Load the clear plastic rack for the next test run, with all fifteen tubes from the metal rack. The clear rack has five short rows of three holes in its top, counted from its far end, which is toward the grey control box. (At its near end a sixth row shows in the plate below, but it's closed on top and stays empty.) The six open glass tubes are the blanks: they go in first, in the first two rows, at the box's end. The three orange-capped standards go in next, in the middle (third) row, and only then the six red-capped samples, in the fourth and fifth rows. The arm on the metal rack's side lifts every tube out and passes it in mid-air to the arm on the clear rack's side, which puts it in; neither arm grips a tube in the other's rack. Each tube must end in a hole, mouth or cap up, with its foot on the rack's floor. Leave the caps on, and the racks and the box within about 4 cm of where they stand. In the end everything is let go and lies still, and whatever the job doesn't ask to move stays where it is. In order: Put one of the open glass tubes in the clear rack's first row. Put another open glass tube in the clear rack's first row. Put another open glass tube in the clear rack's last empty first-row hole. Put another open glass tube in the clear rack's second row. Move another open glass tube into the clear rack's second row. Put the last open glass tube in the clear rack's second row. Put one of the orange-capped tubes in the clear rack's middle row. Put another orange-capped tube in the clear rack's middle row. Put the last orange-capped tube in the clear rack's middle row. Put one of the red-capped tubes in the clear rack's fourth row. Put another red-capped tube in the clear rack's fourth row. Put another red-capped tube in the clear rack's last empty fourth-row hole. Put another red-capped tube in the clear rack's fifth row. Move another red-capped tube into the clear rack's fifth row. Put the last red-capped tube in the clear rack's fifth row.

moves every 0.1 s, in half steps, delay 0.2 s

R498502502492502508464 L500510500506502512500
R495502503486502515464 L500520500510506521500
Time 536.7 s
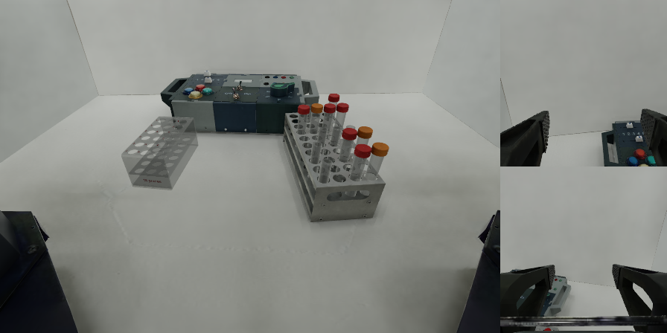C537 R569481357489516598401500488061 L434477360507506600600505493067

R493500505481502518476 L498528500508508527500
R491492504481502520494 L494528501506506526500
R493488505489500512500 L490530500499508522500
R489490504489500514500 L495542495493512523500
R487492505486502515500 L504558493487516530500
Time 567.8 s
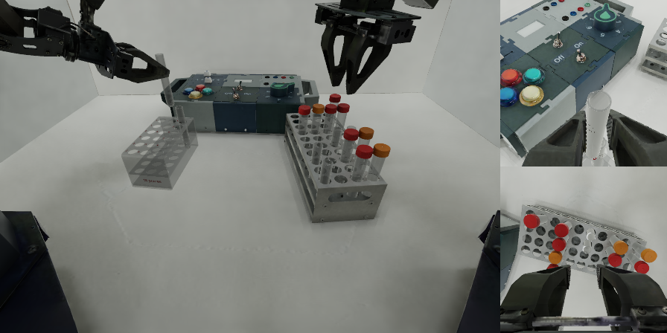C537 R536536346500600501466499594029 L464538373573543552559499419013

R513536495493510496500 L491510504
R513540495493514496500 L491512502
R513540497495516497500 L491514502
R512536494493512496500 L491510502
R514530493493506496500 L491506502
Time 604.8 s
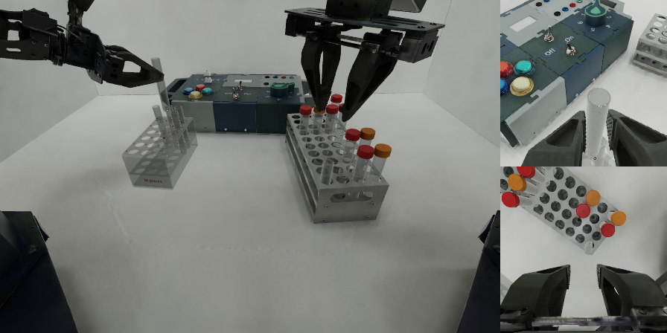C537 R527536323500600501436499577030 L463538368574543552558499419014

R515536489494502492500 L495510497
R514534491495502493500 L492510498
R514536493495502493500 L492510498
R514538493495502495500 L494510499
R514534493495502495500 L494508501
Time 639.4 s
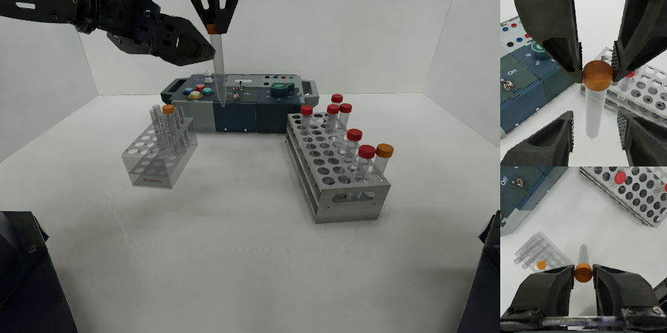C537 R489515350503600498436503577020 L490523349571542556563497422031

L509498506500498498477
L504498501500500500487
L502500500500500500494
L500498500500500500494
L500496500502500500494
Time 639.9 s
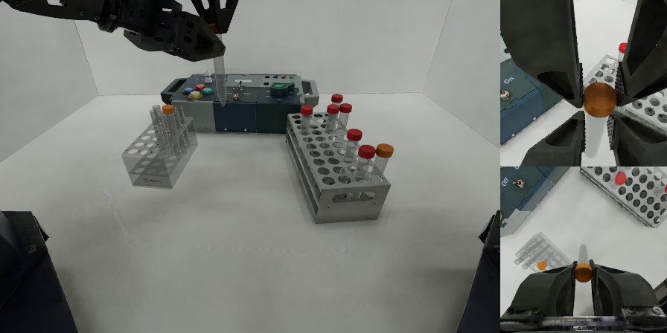C537 R490515350503600499436503577020 L492523351571542557564496423015

R500500498500500500514 L500498500
R500500498500500500512
R500500500500500500508
hold
hold
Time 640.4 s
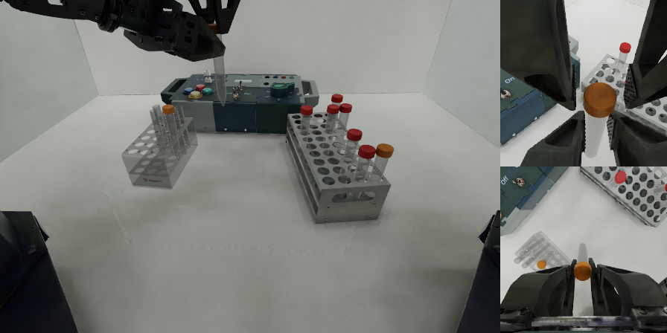C537 R489515350503600498436503577030 L492523351570542557564497423015

hold
R510488509502502500500 L488498497500498500490
R519474515502502502500 L478500497500496498490
R547480509502506502500 L461504499
R571492502500510500500 L446512502
R566504501498508498500 L452516503496494501490
R579514496497512495500 L437520523495486503490
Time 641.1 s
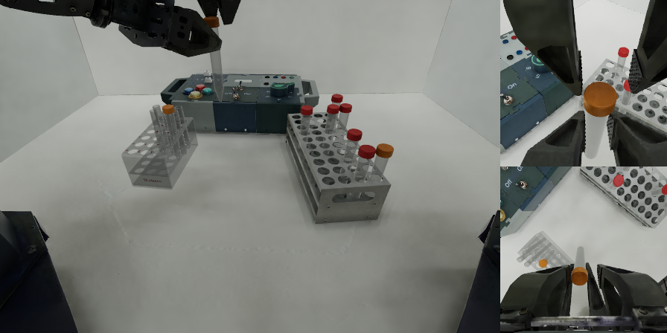C537 R492511348500600500436500577031 L491520349574538555560499420015

R595524487497516493500 L421522539491480502490
R600530474497516493500 L413520548491480502490
R563524475499510496500 L452516520495494503490
R557526474498508498505 L463510510498502502490
R566530470497510497505 L458506515
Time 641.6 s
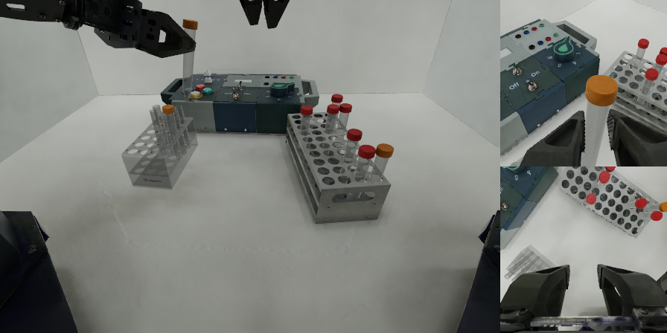C537 R507513344501600500441501581031 L479523355569541559565499424015

R578534464497514497500 L444504522
R561528475497512497500 L457504517498500500490
R562530473497510497500 L460504515
R567532468497512497500 L458504515496504499490
R578536463497514497500 L448504521
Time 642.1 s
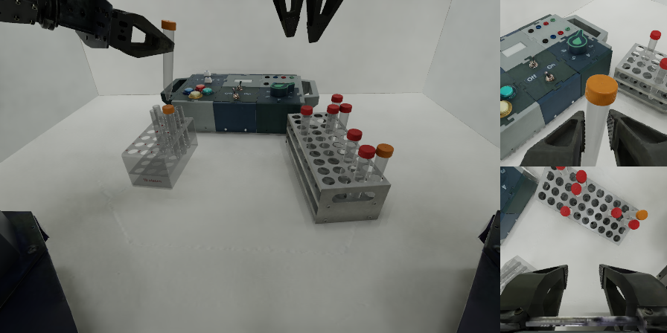C537 R519517337501600500445501584035 L472523357571541558563500422015

R562530473497512497500 L457502517
R560534471497510497500 L464510512498502498490
R567540466495510495500 L471516512
R577542460495512495500 L464522512498504498490
R558536470495510495500 L473516510
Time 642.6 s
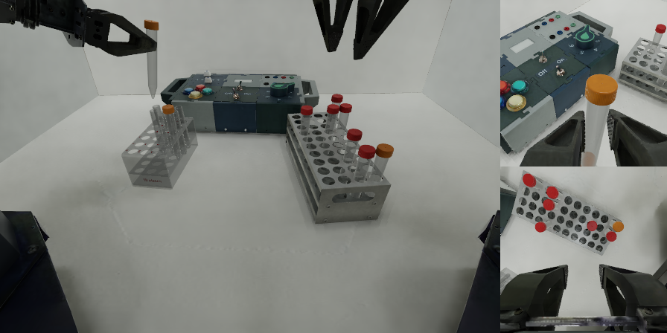C537 R532520330500600501451500587035 L464524361573541555561499421015

R551548475495510497500 L483526504
R549566472495510497500 L492538498
R552572471495510495500 L495542495496500499490
R538556478493508494500 L495534493494498499490
R526554485493508494500 L494530492495498497490
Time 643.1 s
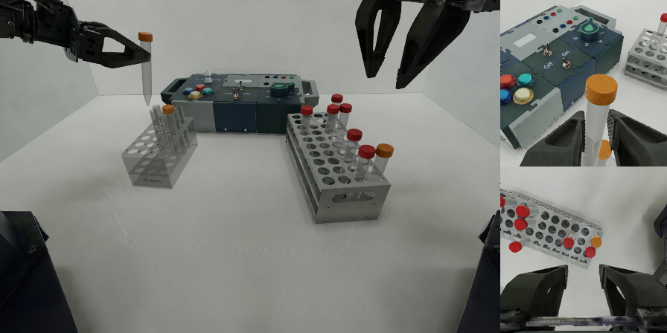C537 R543529324500600501456499590035 L461529362574541553558500419015

R519556490493508494500 L494526492495496497490
R516556491493508494500 L494526492495496497490
R514554493491508494500 L495524493
R516548493491508494500 L495522495
R516542491491508494500 L495518493
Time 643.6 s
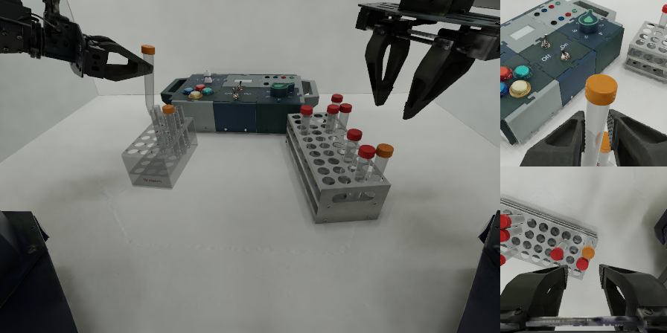C537 R545536323500600501459499591035 L461533363574540553558500419015

R514536491491508494500 L495514493
R512534492491508494500 L496514491
R510536494493510494500 L495516493
R512538494493512494500 L495516493
R512536494493510494500 L495516495
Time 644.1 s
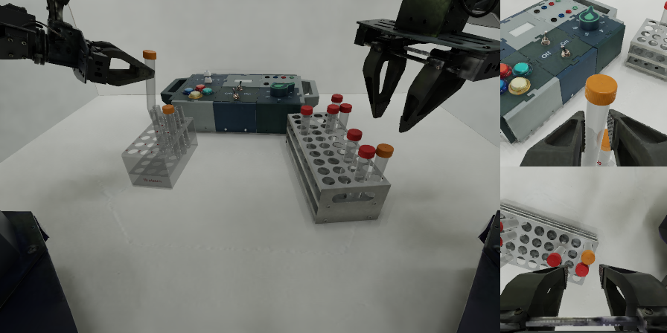C537 R545539323500600501462499593035 L461534363574540553558500419015

R512530492493506494500 L495512493
R514526491491506494500 L495510493
R512522491491504494500 L496510491
R512520491493504494500 L495508493
R512520492493504494500 L495508493
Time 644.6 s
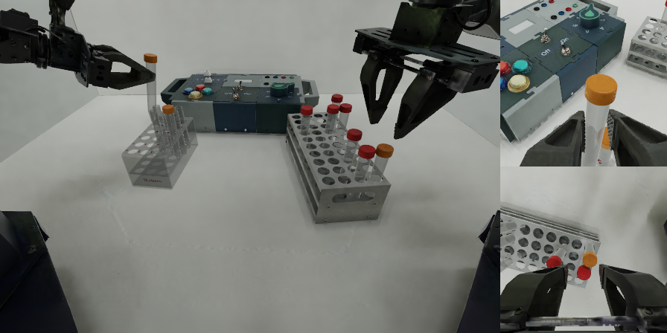C537 R545541323500600501465499594035 L461535363575540553558499419015

R512520491491504494500 L495508493
R510516494493504496500 L495506493
R507510495 L499504496
R503506497
hold
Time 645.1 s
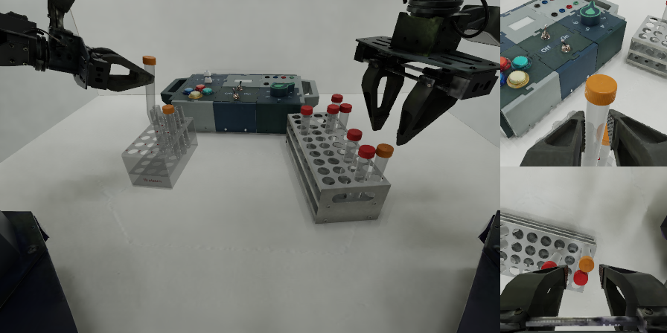C537 R546543323502600498467503594035 L460536362574541553559498419015

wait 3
L497504497506500493490
R500502500 L493510494509500486490
R500504500 L489522493508498483490
R500508500 L491532494506498485490
R500510502 L496548499504500493490
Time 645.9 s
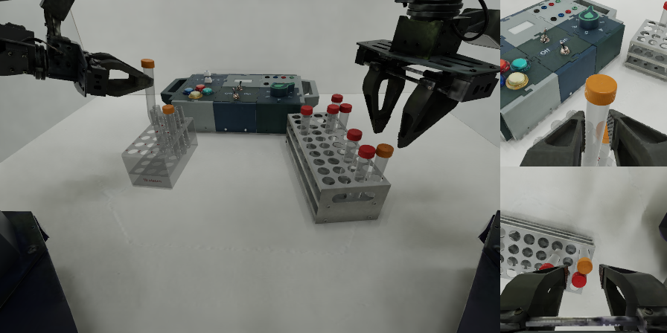C537 R546544322502600497467503594035 L459538362577534555559498419015

R500512500 L499558504
R500512500 L502574500
R500512500 L501592494493502505490
R500512500 L499596487486500507490
R500500500 L500500500500500500490
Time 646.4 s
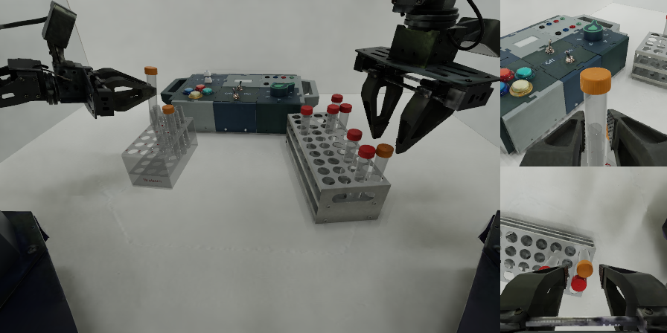C537 R546546322502600497467503594035 L460544364579523557558501418015

R500500500 L500500500500500500495
L498498498498500502495
L501498496500500502495
hold
R500484502 L501490496
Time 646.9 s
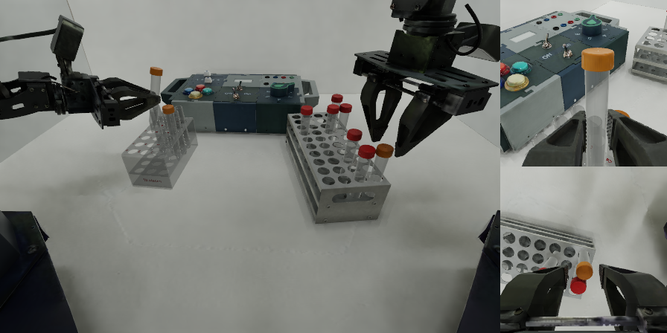C537 R546547322502600497467503594035 L461545364579523557558501419013

R499470504503500503500 L502480492
R493442503503498503500 L501462494
R486418507505496503500 L501454494
R459406519502488502500 L505440495502502498490
R431404531500482500500 L507430495
R420424535500482500500 L517440489505504497490
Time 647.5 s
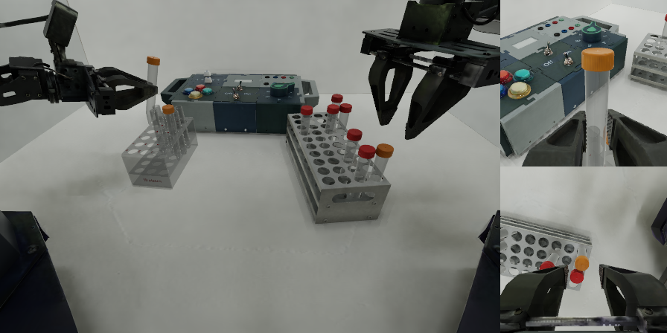C537 R544534323503600497465504594035 L461537364579523557558501419013

R425444534502484500500 L528454486505504495490
R428456535503488503500 L535464483505504495490
R428458535503490503500 L539466482504504493490
R427458533503490503500 L543478481504504493490
R427458533503490503500 L550492479502502492490
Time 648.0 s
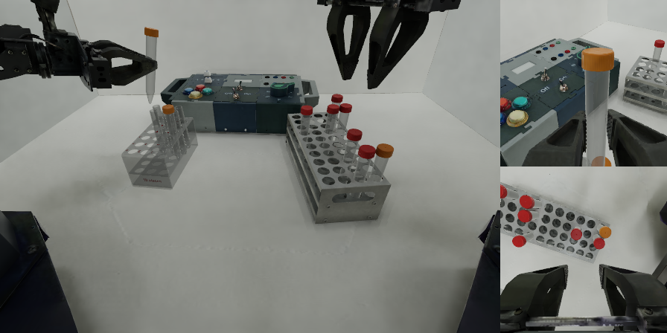C537 R530525330504600497456505590035 L466528361580518557558501418013

R427458533503490503500 L552498477501502494490
R429458533502490502500 L552502477501502494490
R429458531503488503500 L552502477503500495490
R427456531503488503500 L550500477504500493490
R425454530503488505500 L550500477504500493490
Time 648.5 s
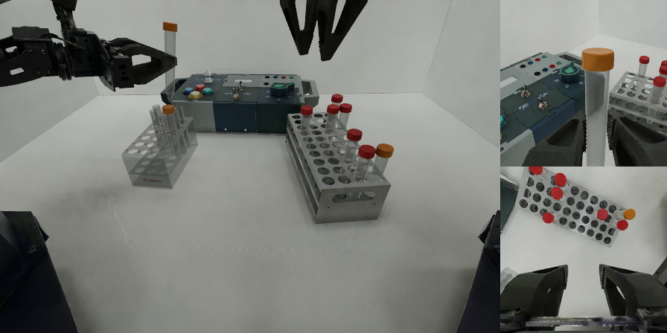C537 R519519336504600496452505587035 L475527358581513557558500418013

R427454531503488505500 L548500478501500494490
R425452532503486505500 L546500480501498494490
R421450531503486505500 L544500479504498493490
R422450527503486505500 L541500481504498493490
R433456522503488505500 L535500483503500495490
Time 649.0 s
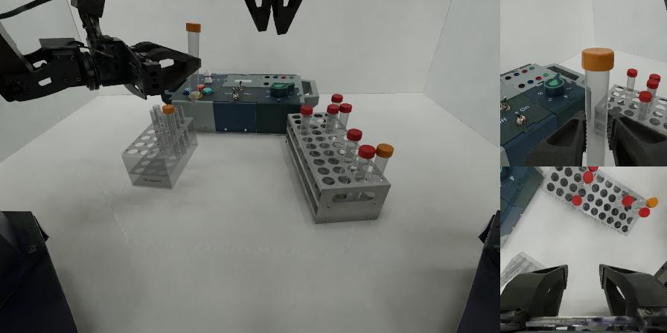C537 R505513344504600496445505584035 L485527354580508559559499420013

R445464518505488505500 L528500486503500495490
R451470516505488505500 L523500491503498495490
R456474514505488505500 L523498491503498495490
R461474510505490503500 L520498492503500495490
R466474507505492505500 L516498491
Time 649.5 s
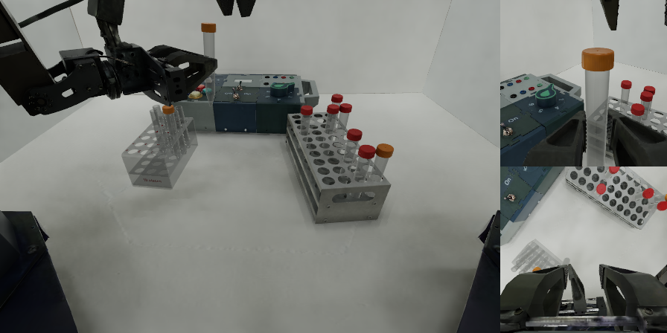C537 R495510349504600496440506580035 L490527353579502562562499421013

R473474502503492505500 L512498492503500497490
R480480499503494505500 L512498494503500495490
R484488498505494505500 L513498495503500495490
R484492496505496505500 L513496495504500493490
R484494496505496505500 L513496495506500493490
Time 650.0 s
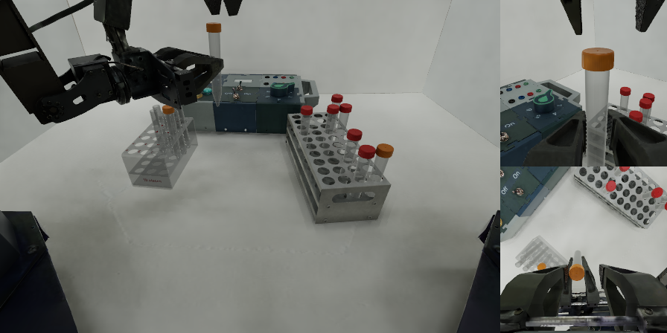C537 R492510351505600496438506578035 L492527352578499563563498422013

R487494493503496505500 L511496496505502495490
R490492491503496503500 L509494498
R492488490 L509496498
R492486492 L508494500
R492486490 L508494500
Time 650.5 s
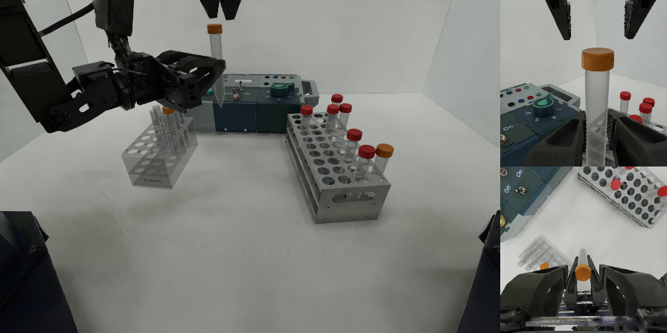C537 R491511351504600498438504578035 L492527352577496564564497423013

R492486490 L509496498
R494486492 L505496497
R497488497 L502498498
R498488500
R500488500
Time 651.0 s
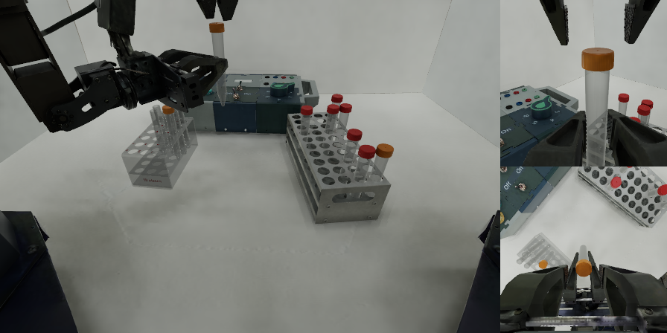C537 R490511350504600498437504577035 L493526352577495563563498422013

R500488500
R500492500
R500496500
hold
hold
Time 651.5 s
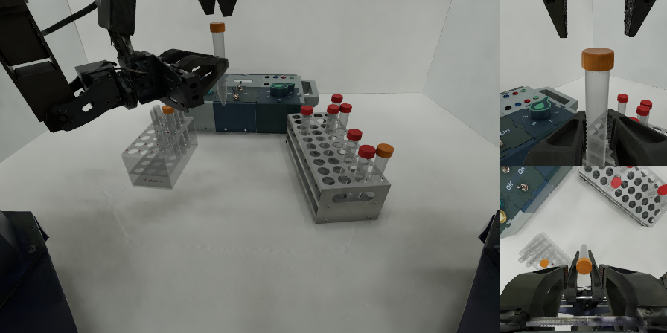C537 R490510350503600499437503577035 L494526352578495563563498422013

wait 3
R498506498
R497514495
R499526496
R501534496
R502526498498500500475
R502514498498500500475
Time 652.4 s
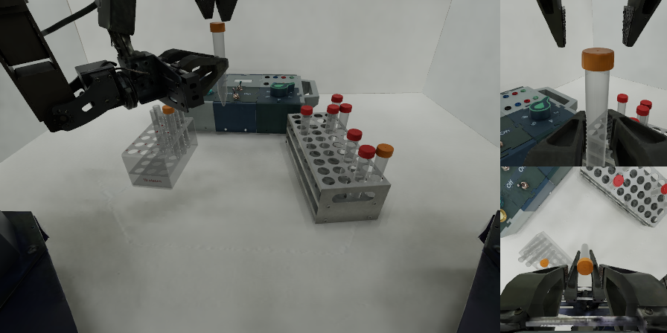C537 R490513350502600499436502577035 L494526352578495563563498422013

R502508498498500500485
R502506498498500498492
R502506498498500498492
R502506500498500500492
R502506500 L502500498500500500520
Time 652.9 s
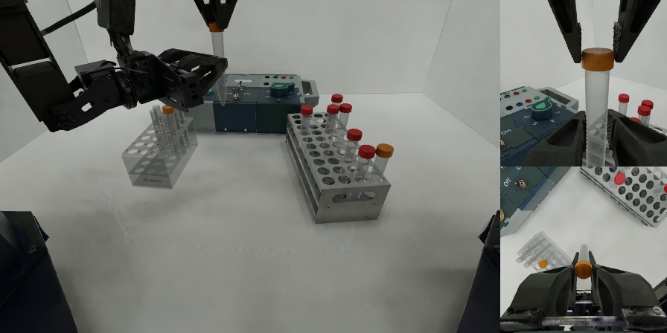C537 R490514350502600499436502577020 L493526352577495563563498422013

R502506498 L502500498500500500520
R504504501 L502498498500500500516
R503502503
hold
hold
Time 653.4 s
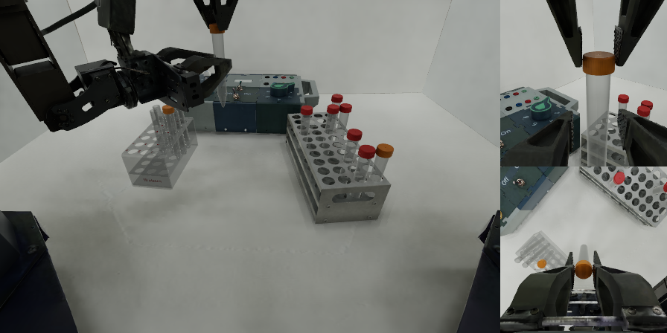C537 R490514349502600498436503577020 L494526352577495563563498422032

hold
L493498496492500508500
L488494491486500517500
L476492486481498522500
L466498486480496524500
L460500478478496526500
L458500476478498524500
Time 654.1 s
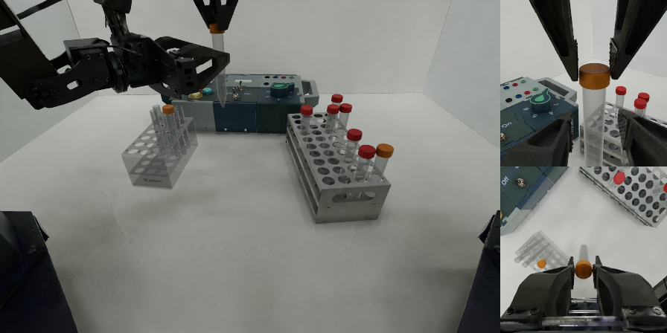C537 R490514350502600498436503577020 L492524350578508563563499422032

L468502480485498519500
L473504484488498518500
L477502482489500514500
L478500487489500514500
L480504489489498512500
